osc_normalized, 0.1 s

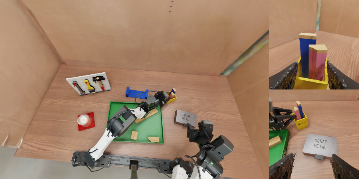R 224 -328 208, 82 -2 -57, -2 -100 0, 58. L 456 -219 106, 54 -84 -5, -84 -54 0, 49. Camera 62 10 881, 48 3 -87, 8 -100 1

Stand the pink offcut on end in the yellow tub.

[0.000, 0.000, 0.000, 0.000, 0.000, 0.000, -0.21, -0.009, 0.068, 0.062, 0.005, -0.002, 0.009, -0.02]
